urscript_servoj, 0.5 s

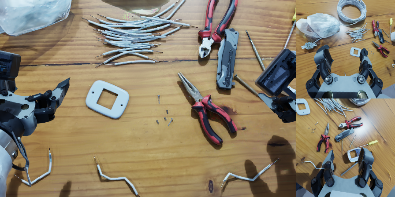R joints -99 -54 97 -128 -57 -30 62, 379 -240 139, 58 38 -72, 70 -69 20, 78. L joints 97 -60 -78 -134 60 14 -53, 399 174 181, 75 -30 -59, -29 -95 11, 86. Camera 216 2 902, 19 -1 -98, -7 -100 0
servoj([-1.7280, -0.9497, 1.6958, -2.2318, -0.9883, -0.5280, 1.0887]) # right
rq_move(90) # right
servoj([1.6882, -1.0414, -1.3636, -2.3304, 1.0439, 0.2462, -0.9183]) # left
rq_move(72) # left

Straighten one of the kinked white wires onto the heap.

servoj([-1.7612, -0.7408, 1.6631, -2.2041, -0.9169, -0.7766, 1.0436]) # right
rq_move(137) # right
servoj([1.7678, -1.0511, -1.3014, -2.3717, 1.0422, 0.2213, -0.8701]) # left
rq_move(113) # left
